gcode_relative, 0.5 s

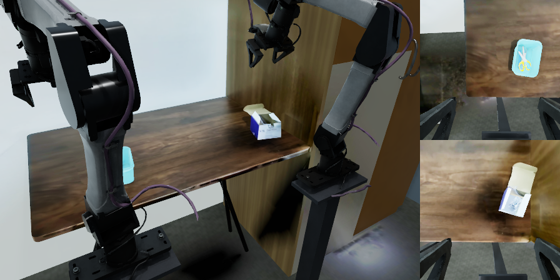R 276 -254 316, 46 -2 -89, 0 -100 2, 88. L 272 352 308, 44 0 -90, -1 -100 0, 89. Camera -462 357 549, 76 -43 -48, -49 -87 0

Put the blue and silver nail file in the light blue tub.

M2
